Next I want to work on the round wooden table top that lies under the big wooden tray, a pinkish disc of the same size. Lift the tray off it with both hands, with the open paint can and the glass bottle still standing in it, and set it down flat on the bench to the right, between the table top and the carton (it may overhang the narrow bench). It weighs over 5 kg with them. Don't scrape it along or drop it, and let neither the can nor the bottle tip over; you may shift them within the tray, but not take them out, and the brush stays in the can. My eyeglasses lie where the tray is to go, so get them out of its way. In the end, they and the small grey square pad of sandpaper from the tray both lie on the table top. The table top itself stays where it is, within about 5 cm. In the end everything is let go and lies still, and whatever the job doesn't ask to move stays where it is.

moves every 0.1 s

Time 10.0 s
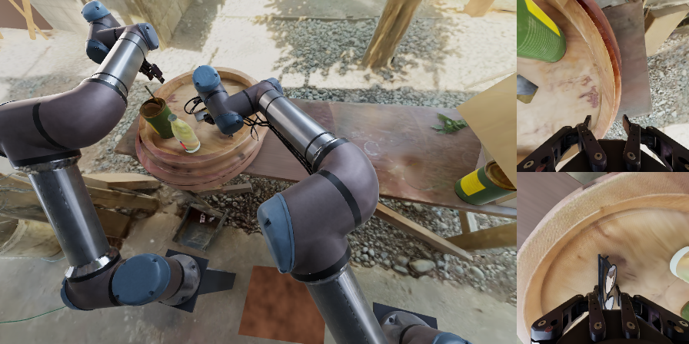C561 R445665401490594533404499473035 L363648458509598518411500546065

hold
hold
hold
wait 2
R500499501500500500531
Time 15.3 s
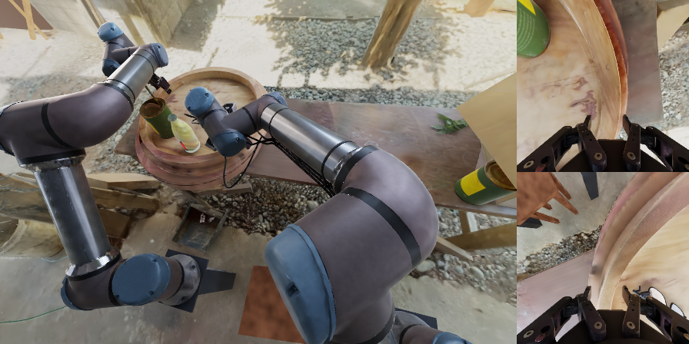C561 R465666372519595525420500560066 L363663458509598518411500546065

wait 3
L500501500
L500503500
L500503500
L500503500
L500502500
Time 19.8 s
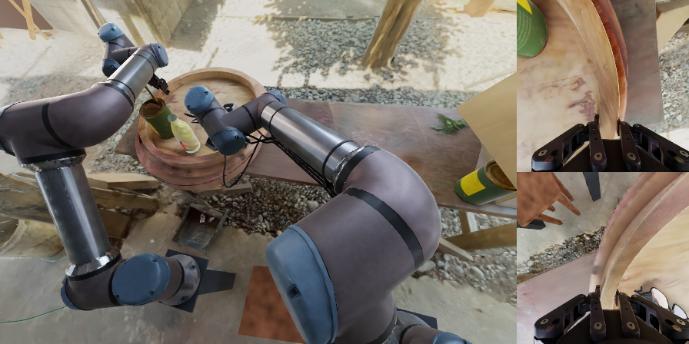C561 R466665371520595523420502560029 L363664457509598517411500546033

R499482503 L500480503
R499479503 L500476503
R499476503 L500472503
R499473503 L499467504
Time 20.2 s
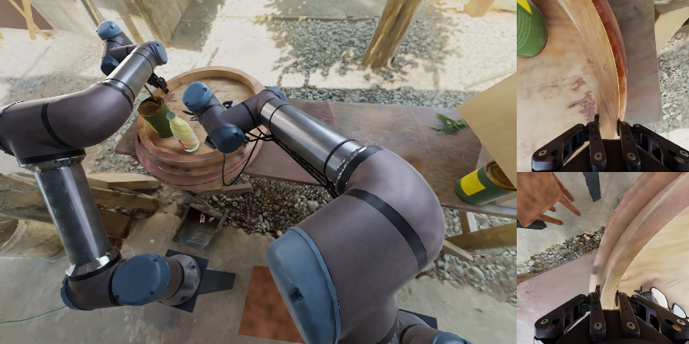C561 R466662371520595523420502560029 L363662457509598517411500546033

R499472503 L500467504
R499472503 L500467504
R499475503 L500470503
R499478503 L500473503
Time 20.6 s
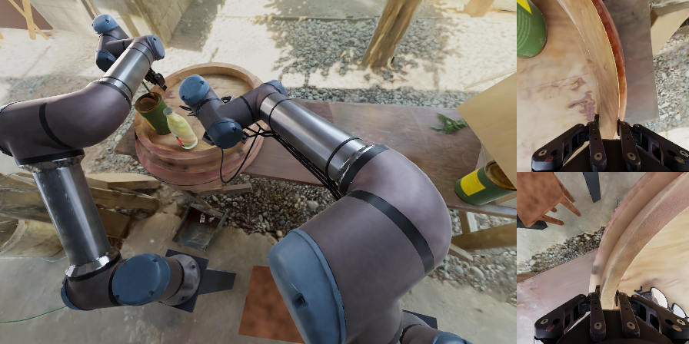C561 R466657371520595523420502560029 L363657457509598517411500546033

R499483503 L500477503
R499486503 L500480503
R499489503 L500483503
R499491503 L500484503
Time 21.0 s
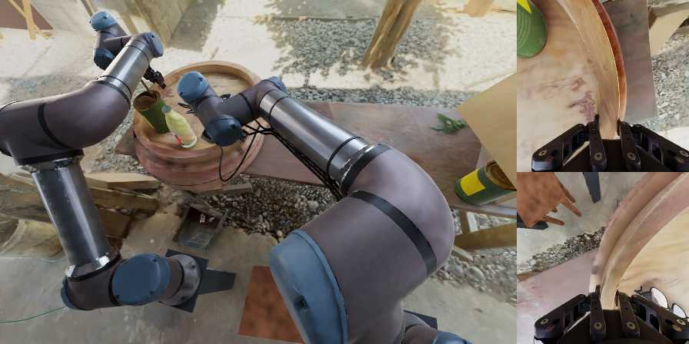C561 R466655371520595523420502560029 L363655457509598517411500546033

R499492503 L500486503
R499492503 L500486503
R499492503 L500487503
R499493502 L500487503
R499493502 L500487503
R499493502 L500487503
R499493502 L500487503
R499493503 L500487503
R499493503 L500487503
R499493503 L500487503
R499493502 L500487503
R499493502 L500487503
R501493503 L502487503
R503493504 L503487504
R508494505 L509487506
R513494507 L514487507
R521494509 L522487510
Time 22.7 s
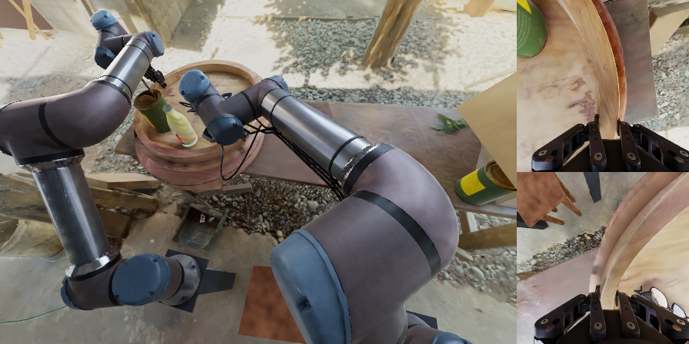C561 R467655372520595523420502560029 L364655458509598517411500546033

R527495511 L528487511
R535494513 L536488513
R542494514 L543488515
R548494515 L549489516
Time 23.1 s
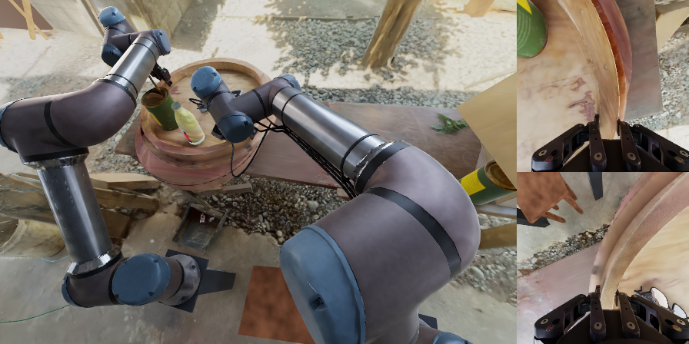C561 R474655373520595523420502560029 L371654460509598517411500546033

R553494515 L554490516
R556495514 L557491516
R557495514 L559491515
R558495513 L560491514
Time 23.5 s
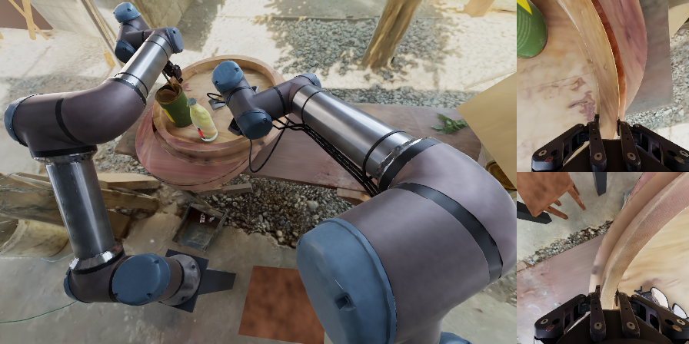C561 R489655377520595523420502560029 L385654463509598517411500546033

R559495512 L560491513
R559495511 L561491512
R560494511 L561490512
R560494509 L562490511
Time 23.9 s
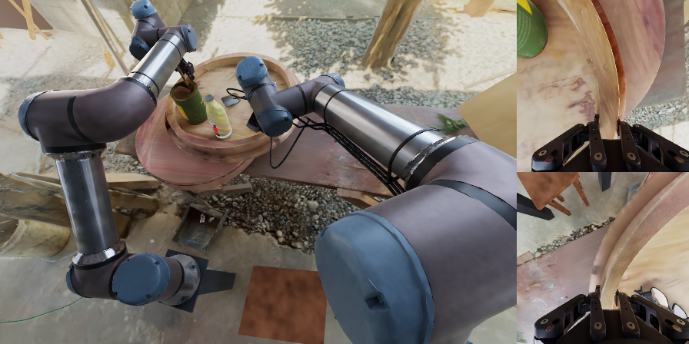C561 R503655379520595523420502560029 L400654465509598517411500546033

R560494509 L562490510
R560494507 L562491508
R561495506 L562491506
R561495505 L562491505
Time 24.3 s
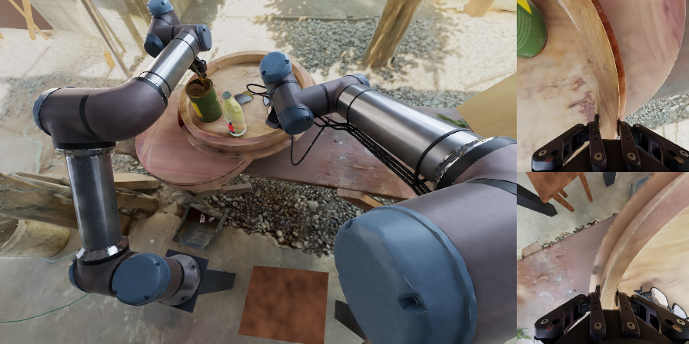C561 R518655380519595523420502560029 L415654467508598517411500546033

R561495504 L562491504
R561495502 L562491503
R561495501 L562491502
R561495500 L562491501
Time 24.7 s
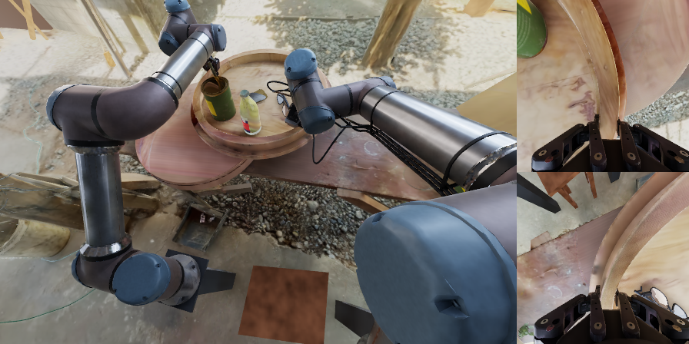C561 R531655380519595523420502560029 L427654467508598517411499546033

R561495499 L562491500
R561495498 L562491498
R561495497 L562490497
R561495496 L562490496
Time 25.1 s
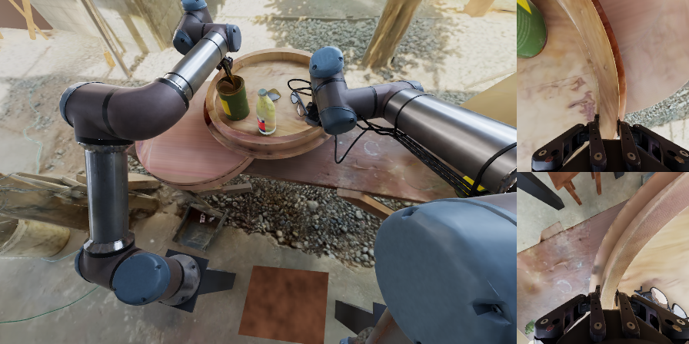C561 R547655379519595523420502560029 L444653466508598517411499546033

R561495495 L562490495
R561495494 L562491494
R561495493 L562491493
R561495492 L562491492
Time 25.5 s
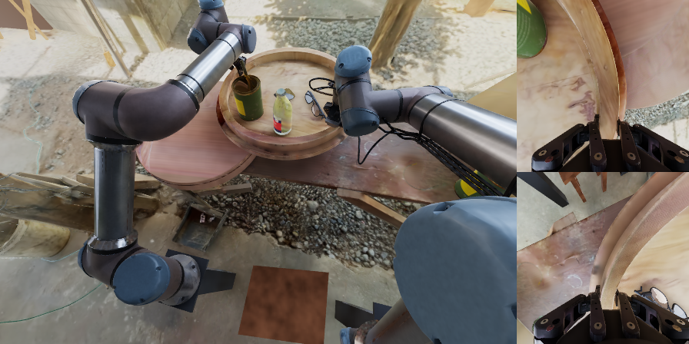C561 R562655377519595523420501560029 L459653464508598517411499546033

R561495491 L562491491
R561495489 L562491489
R560495488 L562491488
R560495487 L562491487
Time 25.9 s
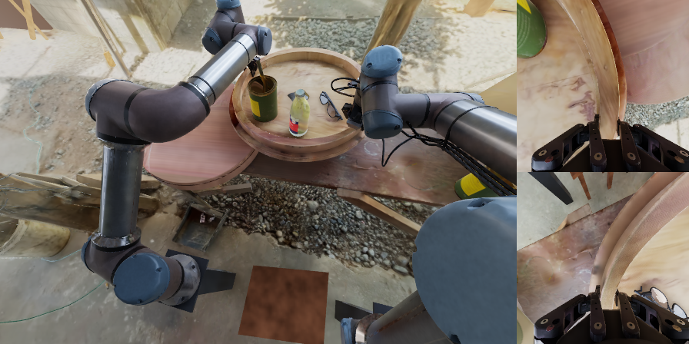C561 R576655374519596523420501560029 L473653460508598517411499546033

R560495486 L561491486
R560495485 L561491485
R560495484 L561491484
R559497483 L561492482
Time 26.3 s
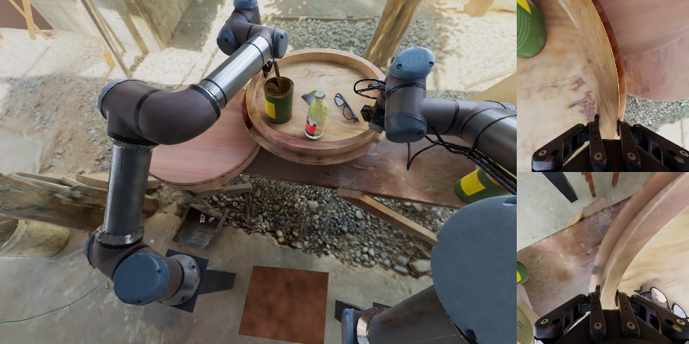C561 R591655369519596523420501560029 L488653456508598517411499546033

R559498482 L560493481
R557502481 L558497481
R556506481 L557501480
R551511482 L552507481
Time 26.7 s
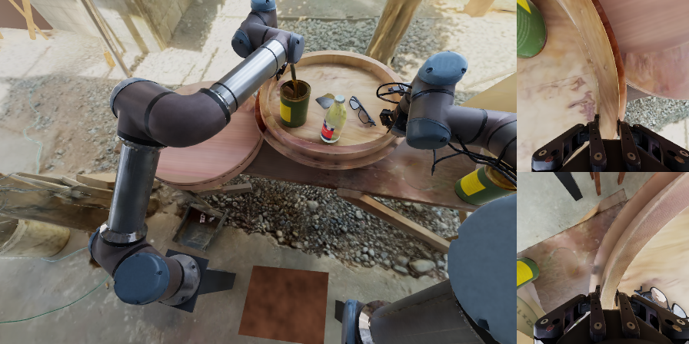C561 R604656364519596523420501560029 L501654451508598517411499546033

R546516484 L548511483
R539522486 L540518485
R532526488 L534523488
R524530492 L526526491
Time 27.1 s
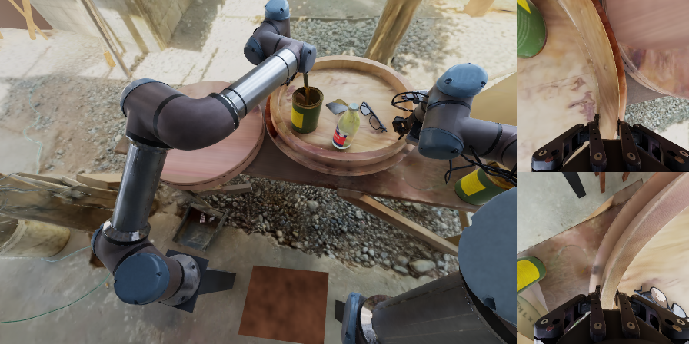C561 R614661360519595523420501560029 L511660447508598517411499546033

R518533495 L519528494
R512531498 L513526497
R507530500 L509524499
R504525501 L506520500
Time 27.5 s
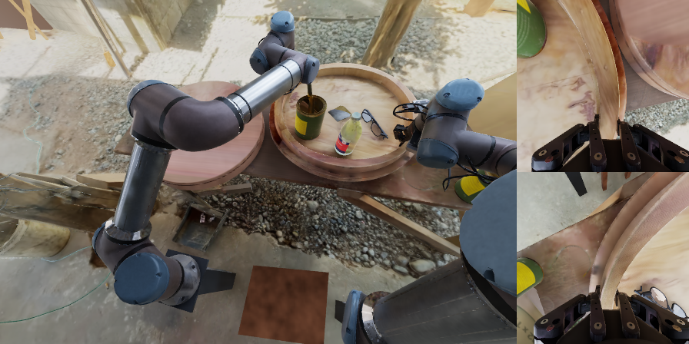C561 R617669358519595523420501560029 L514668445508598517411499546033

R503521502 L504516501
R502516502 L503511502
R502511503 L503506502
R501506503 L503501502
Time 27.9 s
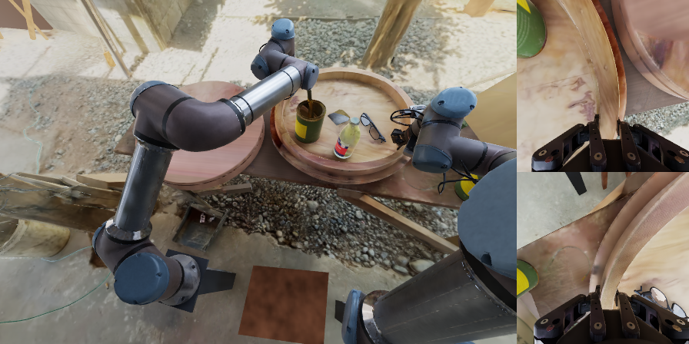C561 R617674358519595523420501560029 L514672445508598517411499546033

R501503503 L503498502
R501500503 L503495502
R501499503 L503494502
R501499503 L503493502
R501498503 L503493502
R501498503 L503493502
R501498503 L503493502
R501498503 L503493502
R501498503 L503493502
R501498503 L503493502
R501498503 L503493502
R501498503 L503493502
R501499503 L503494502
R501500503 L503494502
R501503503 L503498502
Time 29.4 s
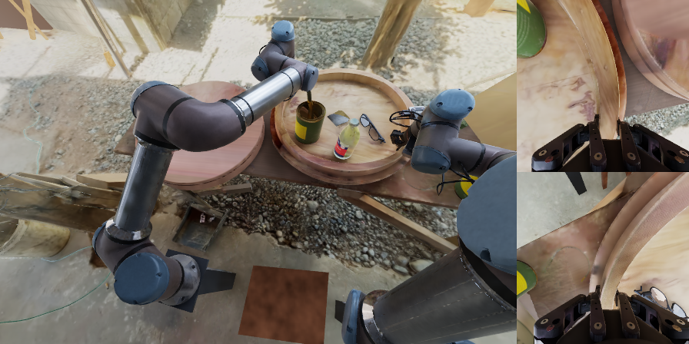C561 R617675358519595523420501560029 L514674445508598518411499546033

R501506503 L503501502
R501509503 L503504502
R501510503 L503506503
R502511503 L503507503
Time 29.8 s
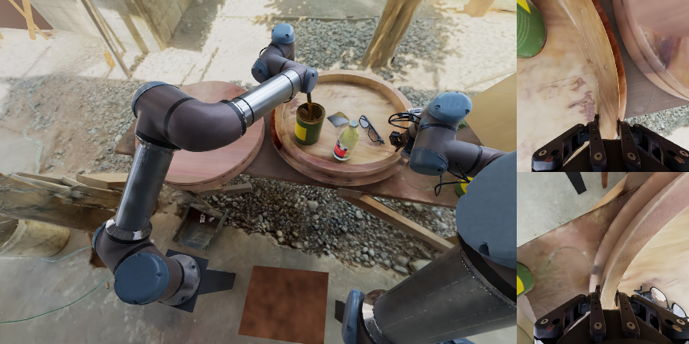C561 R617677358519595523420501560029 L514676445508598518411499546033

R502512503 L503507503
R501510503 L503505502
R501509503 L503504502
R501507503 L503502502
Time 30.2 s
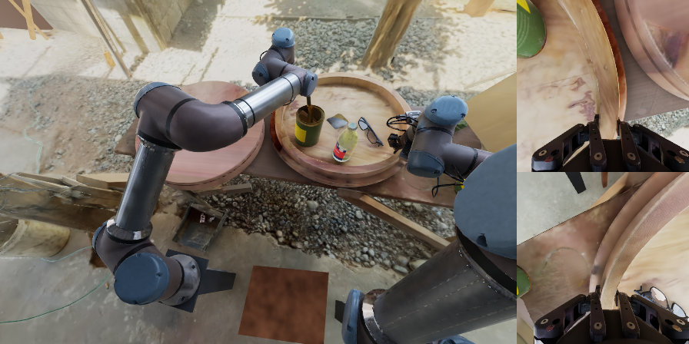C561 R617680358519595523420501560029 L514679445508598518411499546033

R501505503 L503500502
R501503503 L503498502
R501502503 L503497502
R501501503 L503496502
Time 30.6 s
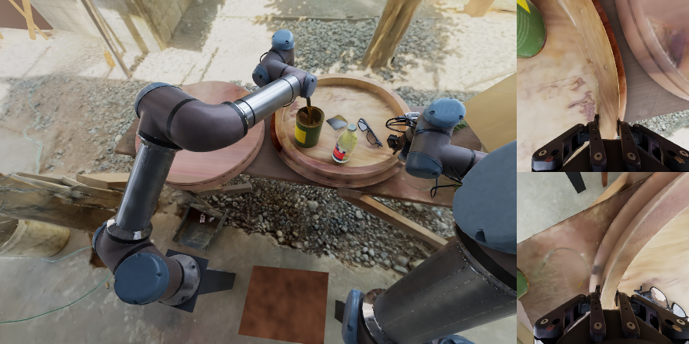C561 R618682358519595523420501560029 L514680445508598518411499546033

R501501503 L503496502
R501500502 L503495502
R501500502 L503495502
R501499502 L503495502
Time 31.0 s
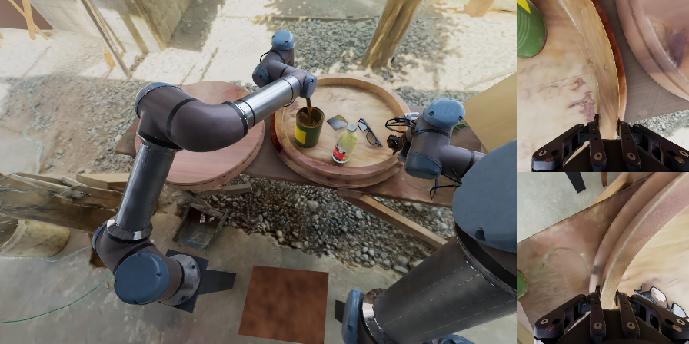C561 R618682358519595524420501560029 L514681445508598518411499546033

R501499502 L503495502
R501499502 L503495502
R501499502 L503495502
R501498503 L502495502
R501498503 L502495502
R501498503 L502495502
R501498503 L502495502
R501498503 L502495502
R501498503 L502495502
R501498503 L502495502
R501498503501500500540 L502494502501500499540
R501497503501500500540 L502494502501500499540
R501497503501500500540 L502493502501500499540
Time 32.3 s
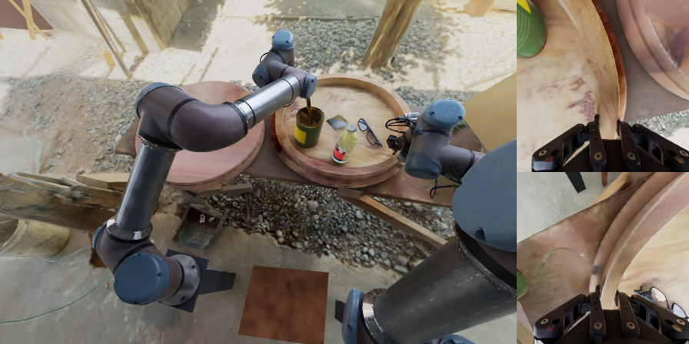C561 R618682358519595524420501560032 L515680446508598518411499546037

R501496503501500500540 L502493502501500499540
R501486501501500499540 L500481500500500500540
R501475500500500499527 L499470499500500500531
R499454501500500500511 L495445498500500500516
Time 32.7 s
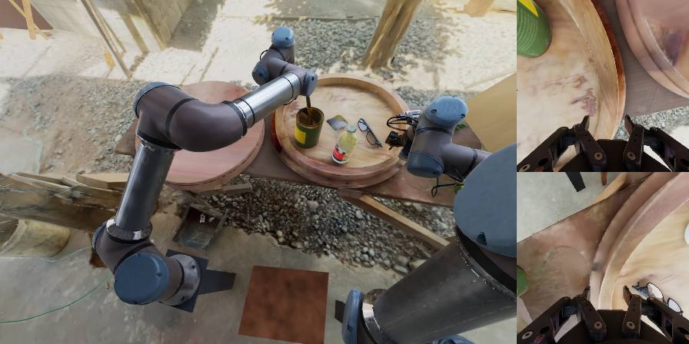C561 R618679359519595525420500560071 L515676446509598519411499546076

R498436502500500500509 L492425498500500500514
R492439510500494500500 L472418494500500500508
R487447518500487500500 L453416491
R482465523501479500500 L430428487
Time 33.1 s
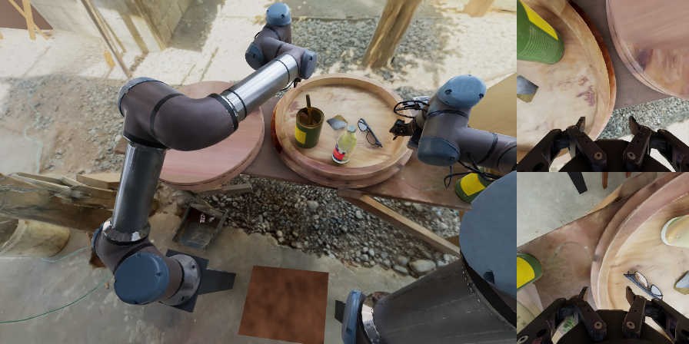C561 R616665361518595525418500557078 L510658445509598519411499546087

R480480527501472500500 L413442483
R477491531501468500500 L402454481
R474499534502465500500 L395461479
R472505537501464500500 L392466478
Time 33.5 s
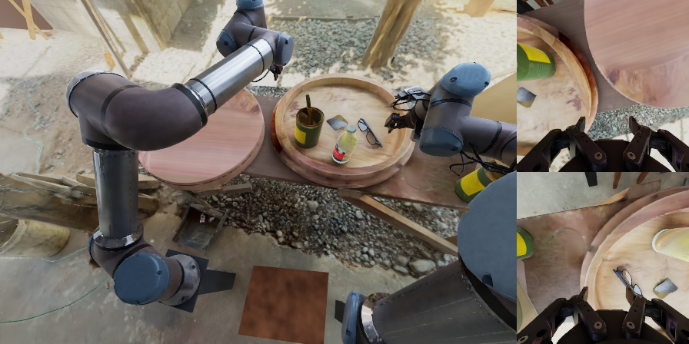C561 R611661368511595530406500535078 L488645441509598519411499546087

R471508538501463500500 L391469477
R471509539501463500500 L390473476
R470509539501463500500 L389476476
R471509538501464500500 L389479475499495501500
